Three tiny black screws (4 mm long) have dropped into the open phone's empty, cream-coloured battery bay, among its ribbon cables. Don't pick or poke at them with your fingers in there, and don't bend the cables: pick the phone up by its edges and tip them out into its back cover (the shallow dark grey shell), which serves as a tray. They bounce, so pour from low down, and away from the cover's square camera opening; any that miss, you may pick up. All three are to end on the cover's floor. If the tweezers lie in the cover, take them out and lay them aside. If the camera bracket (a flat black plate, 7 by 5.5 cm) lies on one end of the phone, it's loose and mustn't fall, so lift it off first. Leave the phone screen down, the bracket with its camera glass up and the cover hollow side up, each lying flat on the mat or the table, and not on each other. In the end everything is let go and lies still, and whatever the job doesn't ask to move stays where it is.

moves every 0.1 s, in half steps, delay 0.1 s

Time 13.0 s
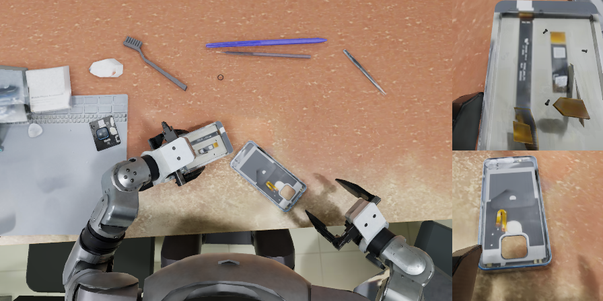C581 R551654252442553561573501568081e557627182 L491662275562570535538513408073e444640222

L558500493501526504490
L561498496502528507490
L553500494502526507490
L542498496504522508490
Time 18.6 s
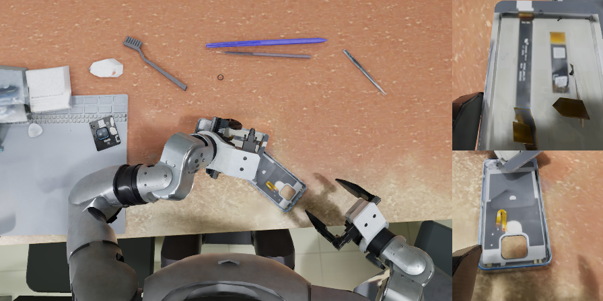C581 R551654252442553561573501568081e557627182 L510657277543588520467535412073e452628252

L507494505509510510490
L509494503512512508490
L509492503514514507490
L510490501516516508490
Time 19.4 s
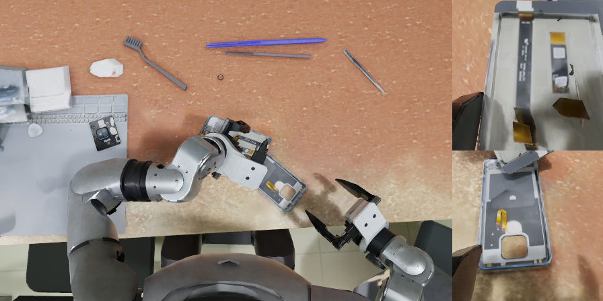C581 R551654252442553561573501568081e557627182 L511657277537590525450542424073e454624255

L516484497530528498490
L517486495530530498490
L517488493530530498490
L515486493529532497490
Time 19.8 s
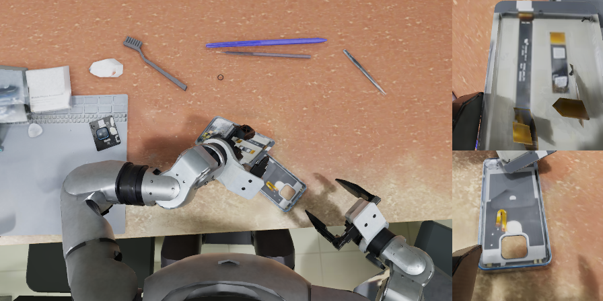C581 R551654252442553561573501568081e557627182 L513656277540585533439552440073e451623255

L516486491529532497490
L516488491529532497490
L516490491518522496490
L511492493510512497490
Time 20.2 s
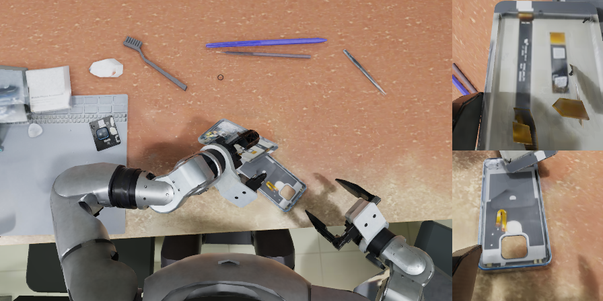C581 R551654252442553561573501568081e557627182 L514655276546580539430560460073e449622254

L508490496504504495490
L505492498
L507492498
L507490498e502492505
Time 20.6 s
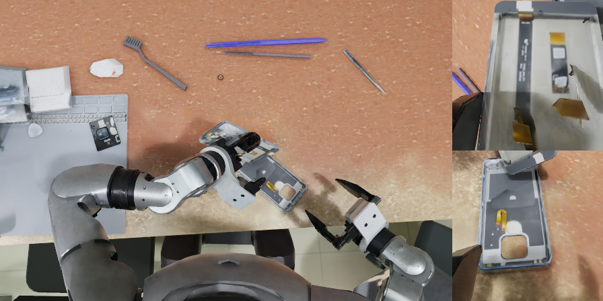C581 R551654252442553561573501568081e557627182 L514655276548579539430561463073e448622254

L507490498
L505492498
L505494498
L507492498
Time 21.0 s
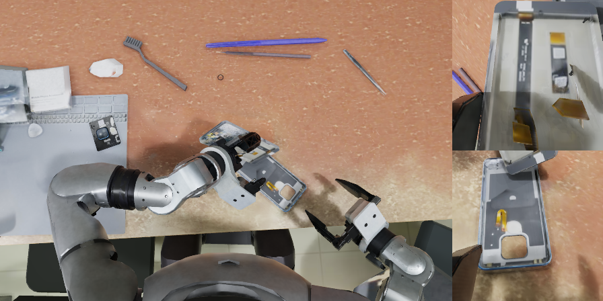C581 R551654252442553561573501568081e557627182 L515655276548579539430561463073e448621254

L507492498
L507490498
L507490498
L507490498
L507490498
L507490498
L504492499
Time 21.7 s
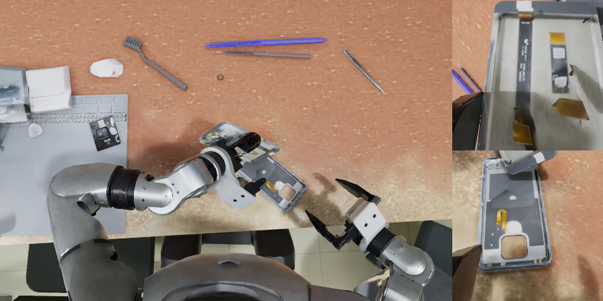C581 R551654252442553561573501568081e557627182 L515654276548578539430561464073e448621254

L504496501
L502496501
L502496501
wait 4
L495500502490490499490
L490504503480482497490
L487508502472476496490
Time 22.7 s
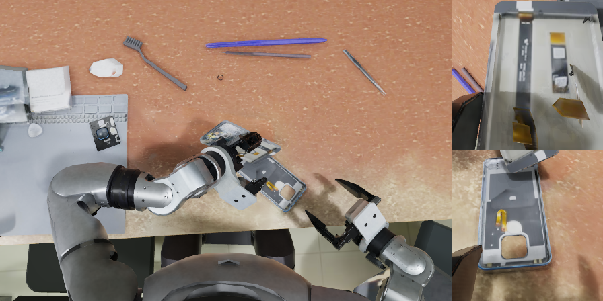C581 R551654252442553561573501568081e557627182 L515654276548579538432561461073e448621254

L485512501469474497490
L482514504468472499490
L478516507468470499490
L478516507467470499490
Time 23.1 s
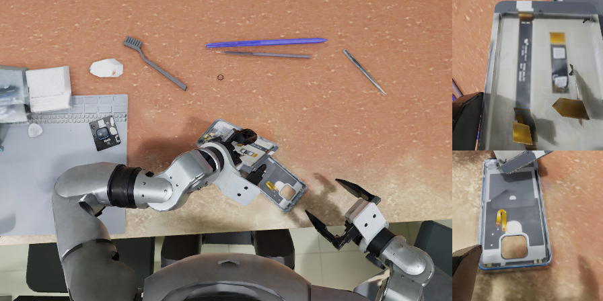C581 R551654252442553561573501568081e557627182 L513654275546583531440555442073e449623254

L481516506467470499490
L481516506466472501490
L481516506468474501490
L483514507467476503490
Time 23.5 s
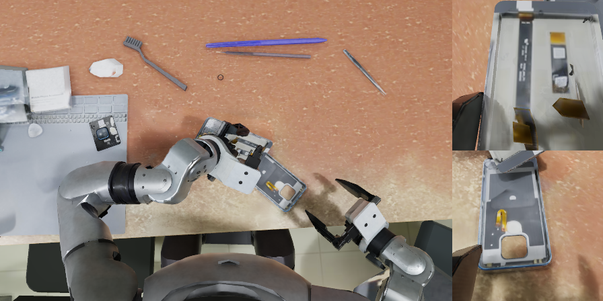C581 R551654252442553561573501568081e557627182 L511656276543588522451543424073e450624254

L483514505464478504490
L485512505464482506490
L487510506466484507490
L490508505465486509490
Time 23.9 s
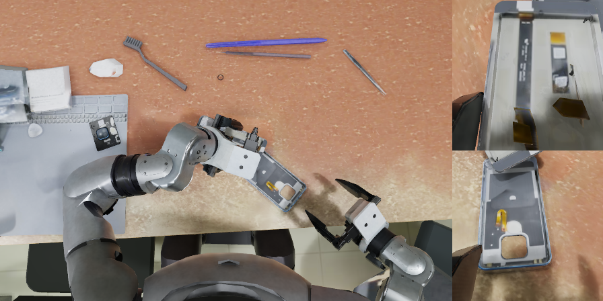C581 R551654252442553561573501568081e557627182 L509657276539592509459526412073e452623255

L490508505464488511490
L492508506464490511490
L492508506462492512490
L492508504462494512490e519464524
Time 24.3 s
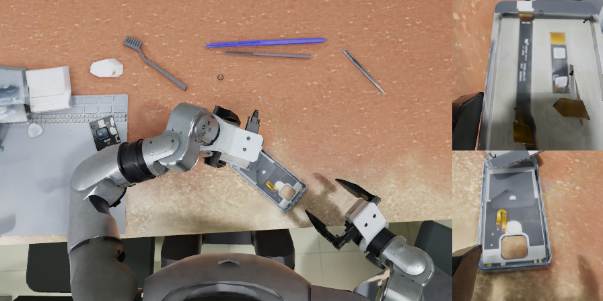C581 R551654252442553561573501568081e557627182 L508658277534594493464507407073e456621258

L492506506462494512490e519460524
L491510501462494512490
L492512499460492511490
L491508501474494508490
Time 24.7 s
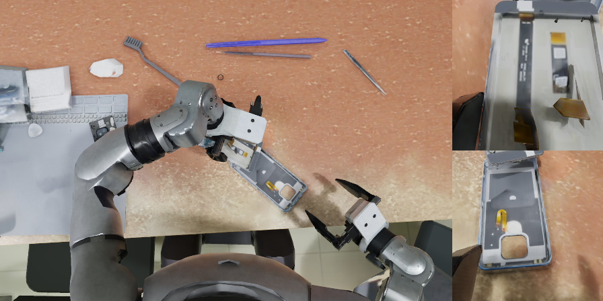C581 R551654252442553561573501568081e557627182 L508658278528593475466485407073e460616262

L492504504488496504490
L493502502
L496500501
L496500501
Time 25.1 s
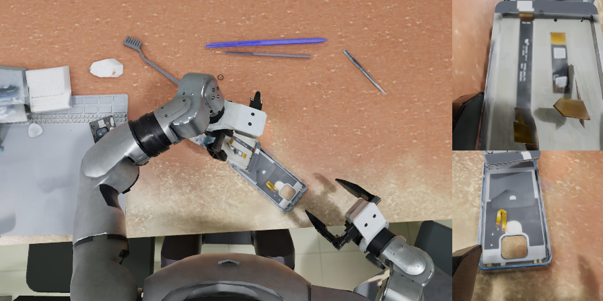C581 R551654252442553561573501568081e557627182 L508659278527591468467478408073e462615263

L495500502
L495500502
L495500502
L495500502
L495500502
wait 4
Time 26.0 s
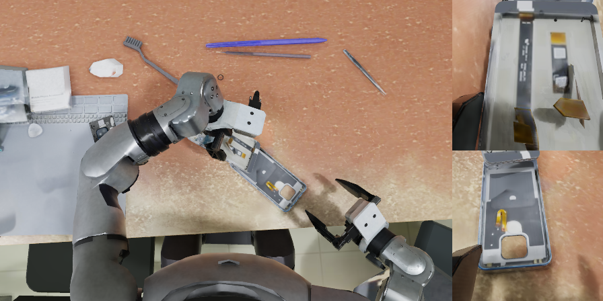C581 R551654252442553561573501568081e557627182 L507659278527591468468477408073e462615263

hold
L503498499515500495490
L503498497529500489490
L508496494540502484490
L515492495545504482490
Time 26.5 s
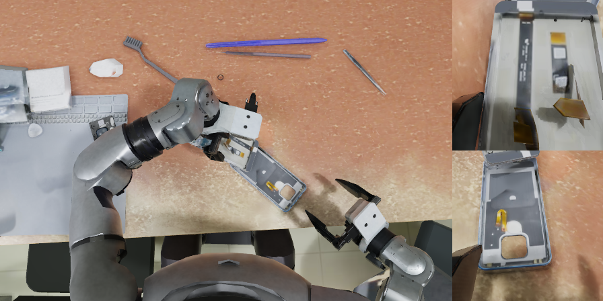C581 R551654252442553561573501568081e557627182 L506659278530592476469486406073e458616261

L514490497545502482490e462514480
L512488496545502480490e465514479
L512490491545504482490
L513492488543504481490
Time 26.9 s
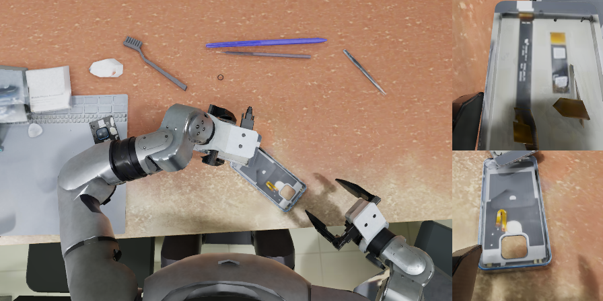C581 R551654252442553561573501568081e557627182 L507658278538592500469513406073e452619258

L515490495544504484490
L512490496544506484490
L514488497542510490490
L514486497541514493490
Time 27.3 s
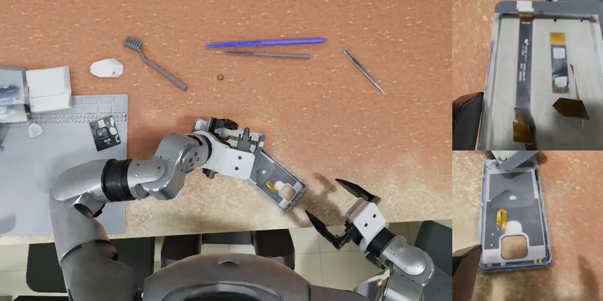C581 R551654252442553561573501568081e557627182 L508658277545587521469538413073e448622254

L517486495535522498490
L515488495533524503490
L520488492530528506490
L520486490530530506490
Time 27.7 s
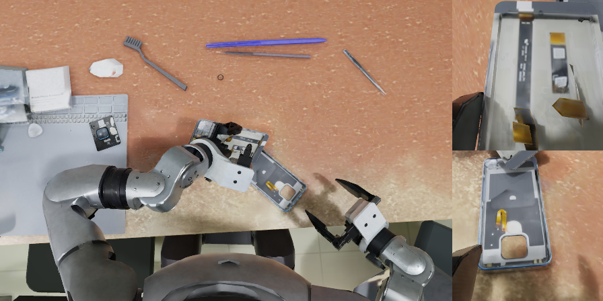C581 R551654252442553561573501568081e557627182 L510657278547582533459553426073e446621253

L519488490530532506490
L517490487530532506490
L518490485532532505490
L518490485533532503490
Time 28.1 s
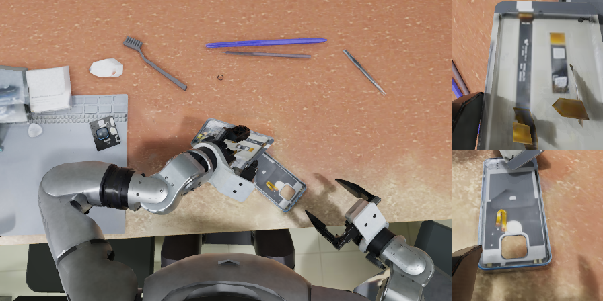C581 R551654252442553561573501568081e557627182 L512655277548579538444561444073e446618255

L516492485533534501490
L517492483532534499490e485504488
L516492478533536497490e484506486
L518490479536536496490
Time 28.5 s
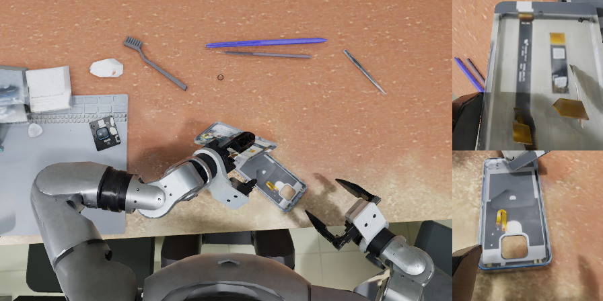C581 R551654252442553561573501568081e557627182 L513655276553572544434568468073e444616255

L513492481536534496490
L514494479532534494490
L509496480532532494490
L507498481530530494490
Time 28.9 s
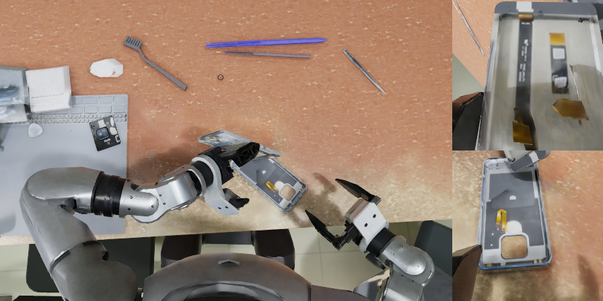C581 R551654252442553561573501568081e557627182 L514654274563563546431573496073e441616253

L506498483531530492490
L505502480527530490490
L503504480525528490490
L500502481523526489490
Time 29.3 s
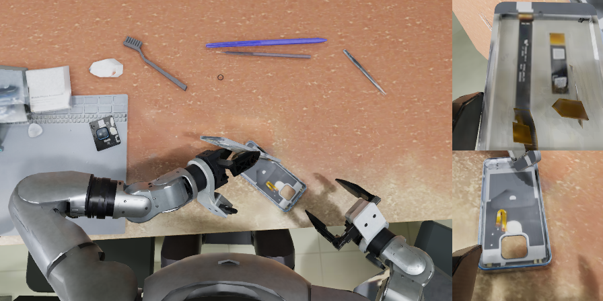C581 R551654252442553561573501568081e557627182 L515653273573552545435574520073e439614251

L500502481523524489490
L500502481521524488490
L500504481521524488490
L497504484520524490490
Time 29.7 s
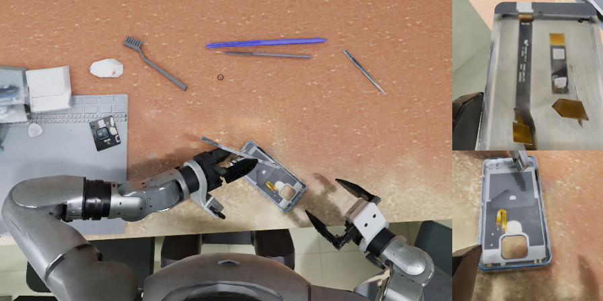C581 R551654252442553561573501568081e557627182 L515653272582541541444573539073e437614249

L497506484517522489490
L495506485515520488490
L495508485515520488490
L495506485515520488490
